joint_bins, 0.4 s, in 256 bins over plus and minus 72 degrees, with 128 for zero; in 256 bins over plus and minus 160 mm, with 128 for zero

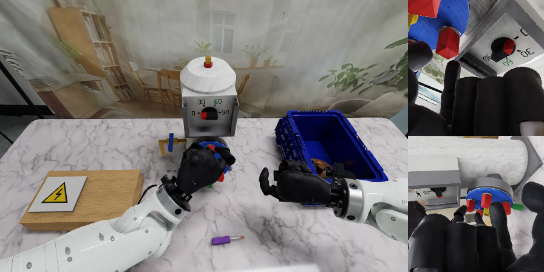R joints -45 -20 10 -95 -112 20 -42, 451 -189 178, 72 17 -67, -7 -95 -32, 28, tips -17 -138 197, -5 -169 191, -30 -138 95, -13 -136 83, 2 -128 80. L joints 56 -59 -12 -85 97 41 21, 493 -35 196, 77 -31 -56, 40 -45 80, 26, tips -32 150 185, -22 173 181, -29 139 86, -18 136 76, 1 130 70. Camera 166 -11 624, 68 0 -73, 0 -100 0

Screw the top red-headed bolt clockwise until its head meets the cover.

128 128 128 128 128 128 128 90 128 128 128 128 128 128 128 128 128 128 128 128 128 128 128 129 127 126 131 128 126 130 77 128 128 128 128 128 128 128 128 128 128 128 128 128 128 128
